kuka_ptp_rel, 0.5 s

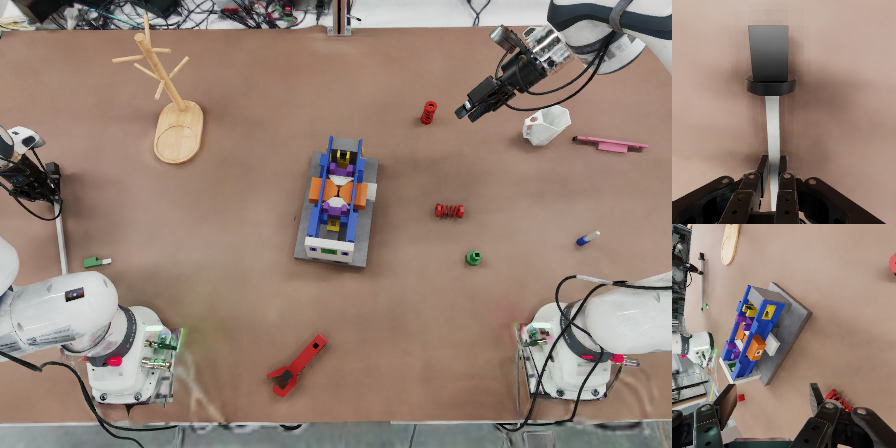R joints 11 0 -1 -126 47 109 -40, 449 -273 273, -26 64 -72, 36 -63 -69, 70. L joints 18 22 17 -132 -7 141 22, 359 803 20, -22 -8 -97, 31 -95 1, 12. Camera -86 22 1039, 34 0 -94, -1 -100 0

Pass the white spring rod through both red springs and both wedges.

R: GRIP(70.3)
L: PTP_REL {A1 -0.97, A2 -4.63, A3 1.32, A4 -0.87, A5 1.56, A6 -3.50, A7 -1.66}
L: GRIP(0.1)
